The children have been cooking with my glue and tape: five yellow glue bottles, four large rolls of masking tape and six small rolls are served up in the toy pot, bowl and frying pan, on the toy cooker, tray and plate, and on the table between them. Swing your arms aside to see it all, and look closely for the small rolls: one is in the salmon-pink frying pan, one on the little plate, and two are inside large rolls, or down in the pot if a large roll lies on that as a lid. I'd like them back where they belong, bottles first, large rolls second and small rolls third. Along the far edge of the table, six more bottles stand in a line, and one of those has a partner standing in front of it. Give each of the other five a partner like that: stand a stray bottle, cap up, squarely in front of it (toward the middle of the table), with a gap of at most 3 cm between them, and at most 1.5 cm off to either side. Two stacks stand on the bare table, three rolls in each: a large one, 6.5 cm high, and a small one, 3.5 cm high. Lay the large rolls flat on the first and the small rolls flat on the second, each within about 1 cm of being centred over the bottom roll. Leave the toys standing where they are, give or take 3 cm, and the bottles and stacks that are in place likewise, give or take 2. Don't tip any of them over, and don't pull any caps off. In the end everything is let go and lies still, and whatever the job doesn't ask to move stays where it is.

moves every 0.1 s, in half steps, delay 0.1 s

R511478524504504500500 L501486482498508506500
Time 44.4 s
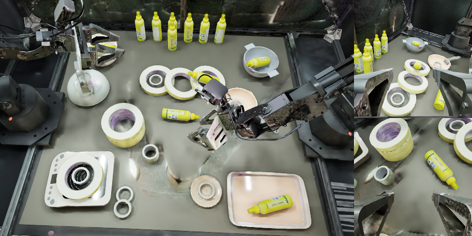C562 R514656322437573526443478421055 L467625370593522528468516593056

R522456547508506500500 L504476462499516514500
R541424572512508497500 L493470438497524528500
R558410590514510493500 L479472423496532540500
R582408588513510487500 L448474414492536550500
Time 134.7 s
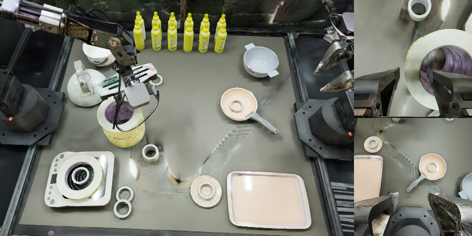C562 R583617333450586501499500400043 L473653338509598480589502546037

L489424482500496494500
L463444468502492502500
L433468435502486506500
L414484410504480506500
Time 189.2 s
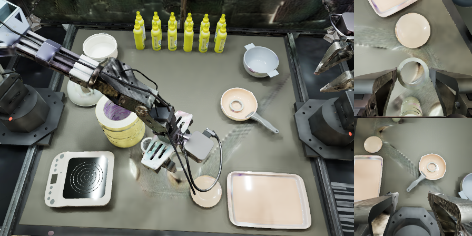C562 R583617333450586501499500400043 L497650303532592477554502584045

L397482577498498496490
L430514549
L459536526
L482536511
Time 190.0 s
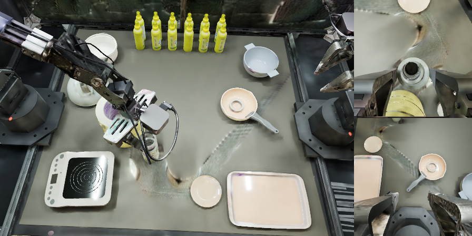C562 R583617333450586501499500400043 L485651311535591476553502585045

L500508504
L500508502
L500508504
L500508504
L500504500
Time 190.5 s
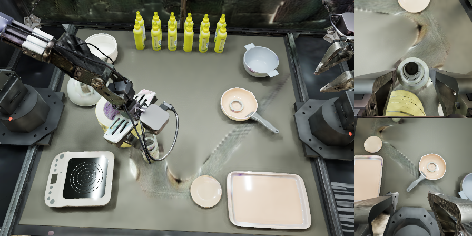C562 R583617333450586501499500400043 L485652312534591476553502585045

L498504500
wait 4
L500522498504502506490
L500542496508502510490
L502536498506500508490
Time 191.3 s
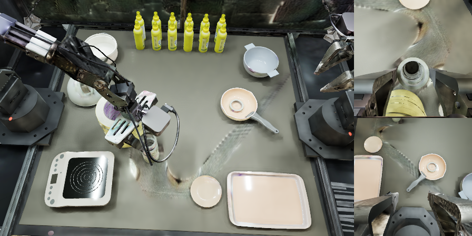C562 R583617333450586501499500400043 L484657312530593479553502585045

L504516498502500500490
L504500498
L502496496
L500496496
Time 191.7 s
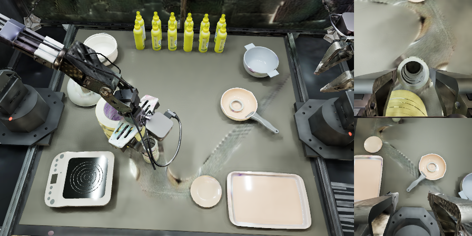C562 R583617333450586501499500400043 L485658312530593479553501585045

hold
L500496496
hold
L500496496
L500496498
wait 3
L500496498500500500514
L500496498500500500511
L502496500500500500508
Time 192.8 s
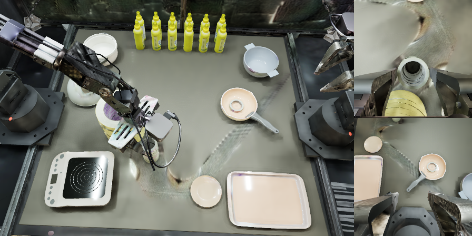C562 R583617333450586501499500400043 L484658312530593479554501584053

hold
L508462506498498496500
L512426509498496492500
L527434523498492498500
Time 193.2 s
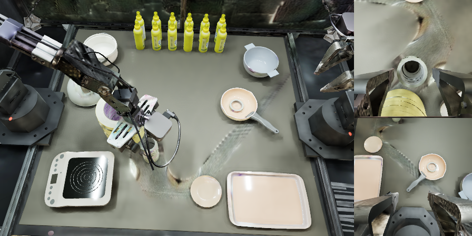C562 R583617333450586501499500400043 L484653312531593479554501584054

L538462536500486506500
L569488563503476512500
L596502580503470514500
L616514593503468512500
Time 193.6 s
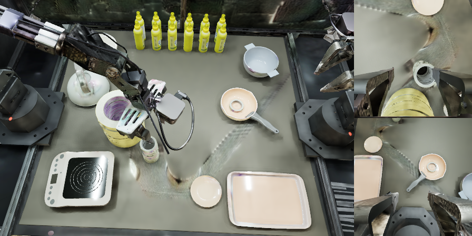C562 R583617333450586501499500400043 L494647319530594482544503590054

L624524599503466512500
L628530596500468508500
L628534594500470504500
L626538595500472500500
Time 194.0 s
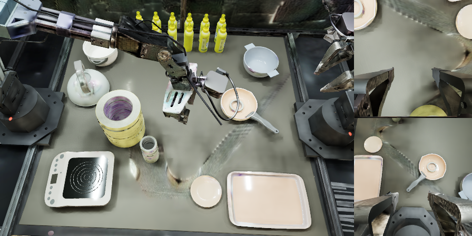C562 R583617333450586501499500400043 L519652337529595489524504597054

L626540597500474498500
L624544595500476494500
L624546593502476490500
L614548585501480488500
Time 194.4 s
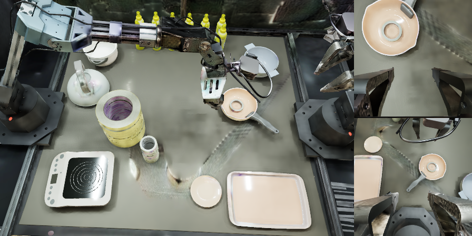C562 R583617333450586501499500400043 L539659351533594492512504599054

L603546576501482486500
L574540547501488486500
L549538522502494490500
L528516505502498494500
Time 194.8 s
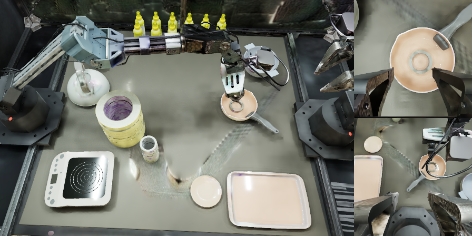C562 R583617333450586501499500400043 L552668360539592496505502600054

L514502503
L506496500
L504492500
L504494500
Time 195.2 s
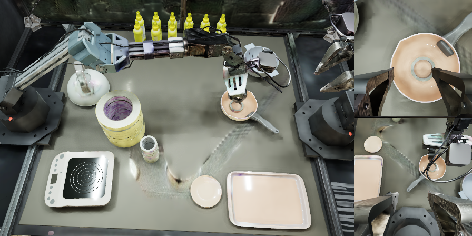C562 R583617333450586501499500400043 L554669360540592496504502600054

L502494500
L502496500
hold
L502496500
L502496500
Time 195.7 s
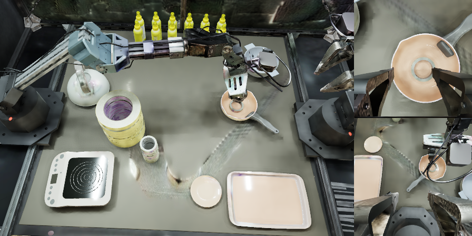C562 R583617333450586501499500400043 L554668360540591497504502600054

hold
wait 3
L495520476
L490538454500502500500
L490558454498504502500
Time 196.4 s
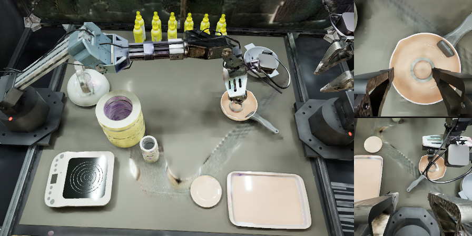C562 R583617333450586501499500400043 L553674357539592497504502600054

L497552472500502500500
L504526498500498498500
L506512510500498498500
L502506510
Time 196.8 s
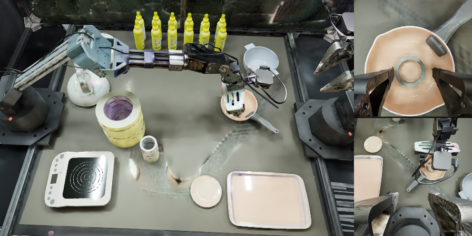C562 R583617333450586501499500400043 L554679353540591496505502600054

L502502510
L502500510
L500502510
L500500510
L502500510
L500502508
L498502508
L498502504
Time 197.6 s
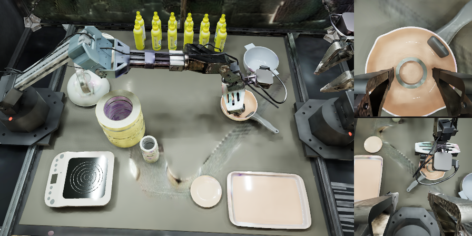C562 R583617333450586501499500400043 L554679354541591496504502600054

hold
hold
hold
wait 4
L500500500500500500479
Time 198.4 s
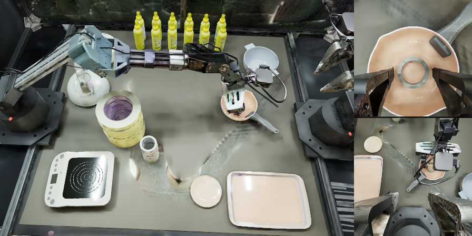C562 R583617333450586501499500400043 L554679355541591496505502600054

L500500500500500500479
L500500498500500500488
L500500500500500500490
L502464498500500498490
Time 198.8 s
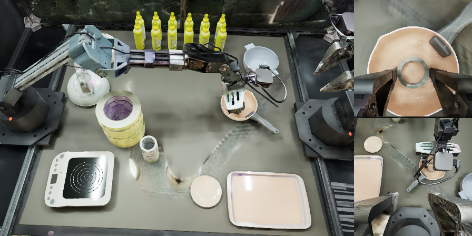C562 R583617333450586501499500400043 L554679355540591496505502600044

L504424498500500494490
L483408481500504500490
L462394466500508502490
L425398441498514506490
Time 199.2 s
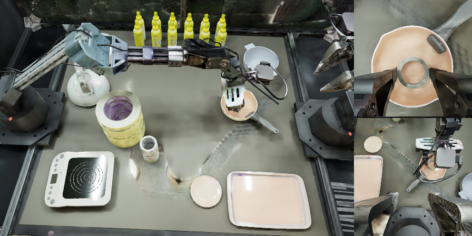C562 R583617333450586501499500400043 L550671354538592495506503600044

L400408422498520508490
L384414413498524506490
L376422413498524504490
L372434416498524502490
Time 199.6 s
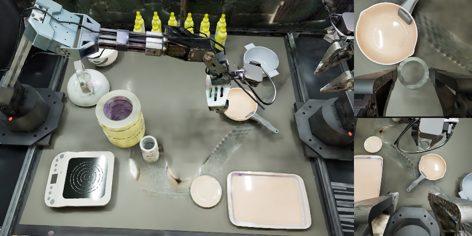C562 R583617333450586501499500400043 L529657339531595490520504598044

L372442416500526500490
L368452414500528496490
L368456416498528494490
L368466416498530492490
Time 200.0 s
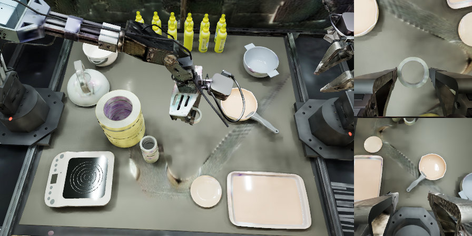C562 R583617333450586501499500400043 L509650327531594485533504594044

L368476418498532490490
L385486427498530490490
L403496440498524490490
L436516463498516494490
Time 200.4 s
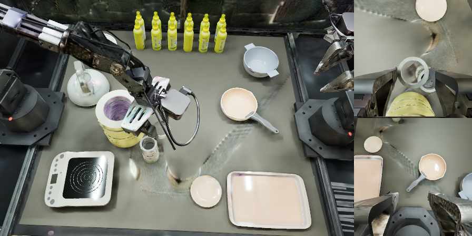C562 R583617333450586501499500400043 L489646315534592478550502587044

L461532478498510498490
L482528491
L490516492
L492510494
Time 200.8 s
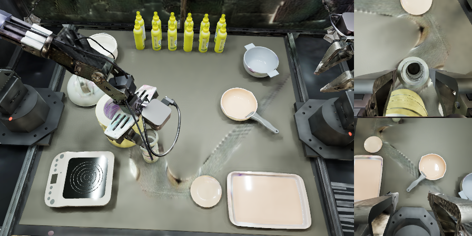C562 R583617333450586501499500400043 L485649312534591476553502585044

L494508494
L496506496
L498504498
hold
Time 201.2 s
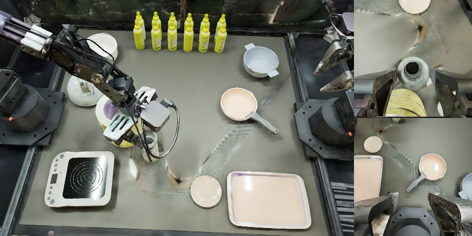C562 R583617333450586501499500400043 L485649312534591476553502584044

hold
L494530502502500504490
L486556507502500506490
L494546502502500502490
L504522498500500498490
L508508498
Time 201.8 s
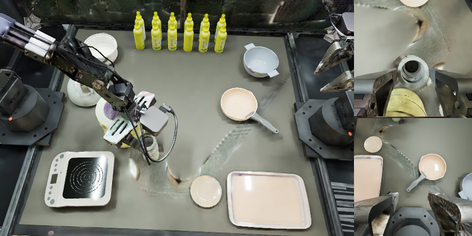C562 R583617333450586501499500400043 L484654312534591476554502584044

L502508498
L498510500
L498510500
L500508500
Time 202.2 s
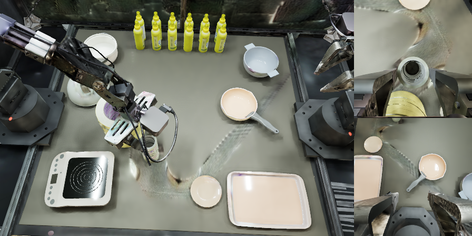C562 R583617333450586501499500400043 L484654312535591476554502584044

L500508500
L500506500
hold
hold
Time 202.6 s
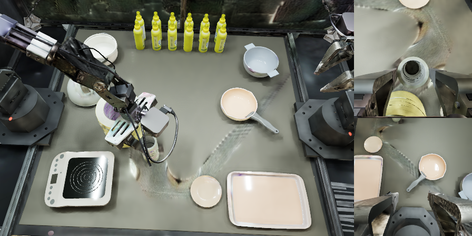C562 R583617333450586501499500400043 L484655312534591476554502584044

hold
hold
L498502500500500500514
L500498500500498500511
L498500500500500500508
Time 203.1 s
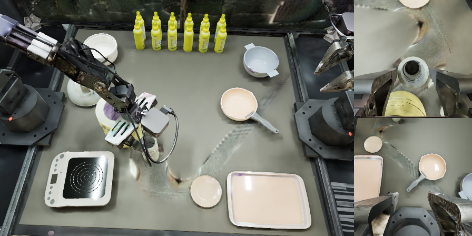C562 R583617333450586501499500400043 L484655312534591476554502584053

hold
L502454504498498496500
L504412508498498492500
L469394525498492496500
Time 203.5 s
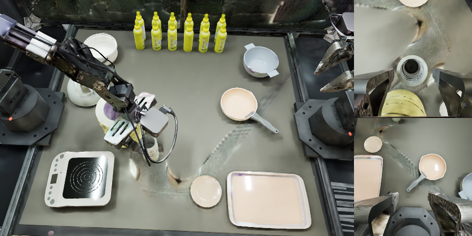C562 R583617333450586501499500400043 L483651312534591476554502584054

L434400545500486504500
L399410563500478508500
L379420573498474510500
L371426578498470504500
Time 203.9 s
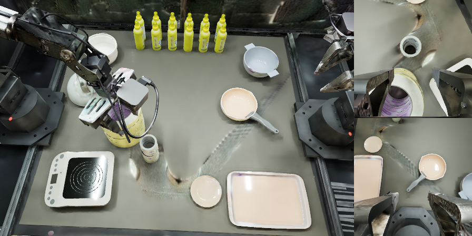C562 R583617333450586501499500400043 L465633322533592479543505590054

L367436578498468502500
L363444576498464496500
L363450578496460492500
L373460574493458488500
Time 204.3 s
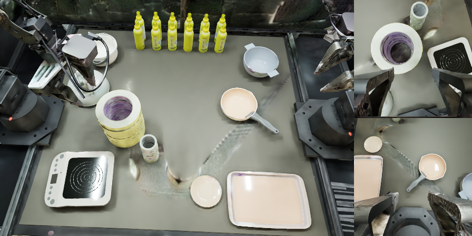C562 R583617333450586501499500400043 L444623333540590484527506596054

L383466567493456484500
L414478550495464488500
L440484537496472492500
L471496519498484498500
